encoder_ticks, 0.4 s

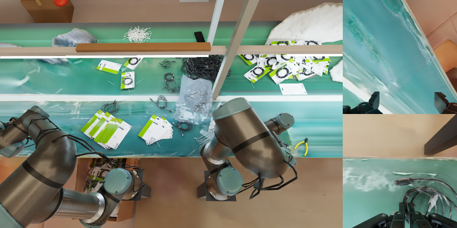R joints 23 -92 142 -141 -90 -68, 254 -519 37, 0 0 -100, -2 100 0, 9. L joints 146 -83 110 -147 -91 1, 239 848 242, 29 41 -86, -82 57 0, 88. Camera -97 -4 1089, 46 2 -89, 1 -100 -1
2310,1006,3665,448,1023,1271,9,3710,1108,3300,370,1016,2062,88

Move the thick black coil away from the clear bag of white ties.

2309,969,3649,499,1023,1271,0,3710,1108,3300,370,1016,2062,88
